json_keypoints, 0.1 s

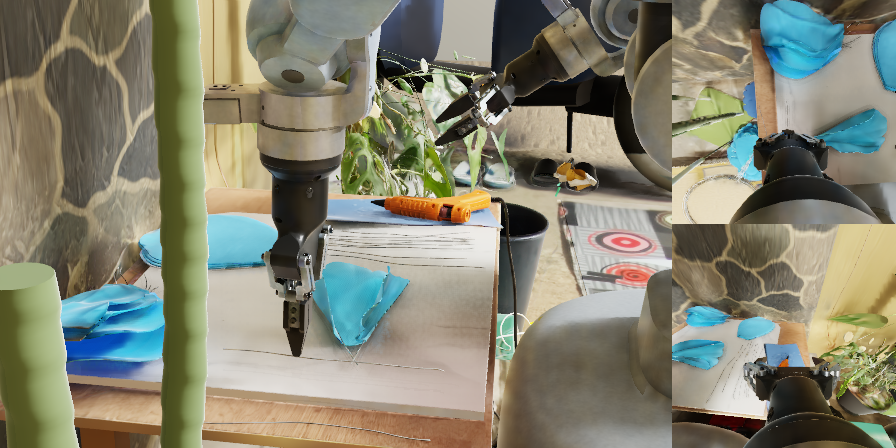R 302 -226 113, 81 9 -58, 14 -99 4, 103. L 353 282 35, 4 -1 -100, -1 -100 1, 1. Camera 130 1038 439, 22 -91 -34, -97 -24 0
{"right": {"points": [205.0, -237.3, 183.0, 293.1, -165.3, 110.5, 310.5, -287.3, 115.5]}, "left": {"points": [348.7, 282.5, 154.5, 353.0, 271.3, 34.7, 353.1, 291.9, 34.6]}}

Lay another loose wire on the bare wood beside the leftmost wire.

{"left": {"points": [347.4, 306.1, 145.8, 351.2, 296.2, 25.9, 351.2, 316.2, 25.9]}}
